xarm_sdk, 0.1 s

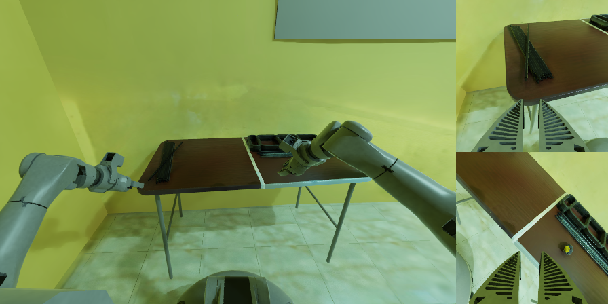R 434 -206 132, 68 15 -72, 63 -63 46, 38. L 401 429 68, 72 -10 -69, -14 -99 0, 28. Base. Camera -241 25 566, 89 1 -46, 1 -100 0
right.set_servo_cartesian([434.3, -206.4, 131.8, 147.4, -31.3, 63.4])
right.set_gripper_position(271)
left.set_servo_cartesian([400.9, 428.6, 68.0, 179.8, -46.5, -7.9])
left.set_gripper_position(202)
base.move(0.0, 0.0, 0.0)

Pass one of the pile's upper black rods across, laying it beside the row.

right.set_servo_cartesian([434.3, -206.6, 131.7, 147.4, -31.3, 63.4])
right.set_gripper_position(280)
left.set_servo_cartesian([400.9, 428.7, 68.2, 179.8, -46.5, -7.9])
left.set_gripper_position(213)
base.move(9.3, -1.0, 0.0)
